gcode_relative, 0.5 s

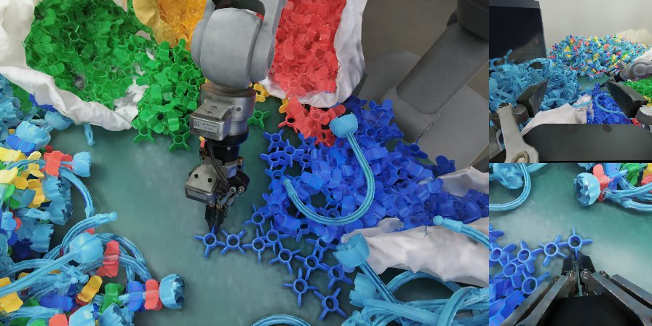R 754 -3 12, 47 33 -82, 57 -82 -1, 7. L 418 339 387, 93 -26 -26, -26 -96 2, 88. Camera 801 144 541, -28 -35 -89, -76 65 -2

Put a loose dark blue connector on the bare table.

T1 G91 G1 X-0.6 Y-0.8 Z17.3 A-0.3 B-0.3 C-0.1 S0.0
